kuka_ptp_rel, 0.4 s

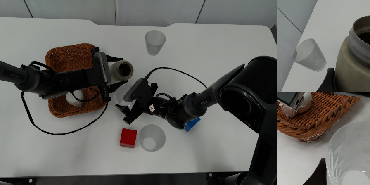R joints 41 118 -35 -8 -44 -5, 295 -11 63, 50 66 -56, 80 -60 0, 80. L joints -24 116 -45 49 -55 15, 350 9 147, 44 -84 -32, -82 -22 -53, 66. Camera -18 3 701, 46 -8 -88, -3 -100 7

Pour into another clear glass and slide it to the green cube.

R: PTP_REL {A1 -5.12, A2 -1.89, A3 4.18, A4 -1.26, A5 -2.38, A6 0.10}
R: GRIP(39.4)
L: PTP_REL {A1 0.79, A2 0.16, A3 -1.75, A4 -2.01, A5 -0.09, A6 -13.90}
L: GRIP(24.8)
